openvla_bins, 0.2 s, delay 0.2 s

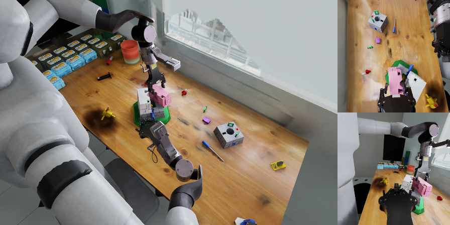R -107 30 708, -62 -66 43, 78 -55 29, 0. L -50 -114 844, 18 74 65, -68 57 -46, 58. Camera 735, 0 -62 -78

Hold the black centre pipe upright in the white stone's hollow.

148 126 126 135 137 116 0 107 120 134 127 124 114 209
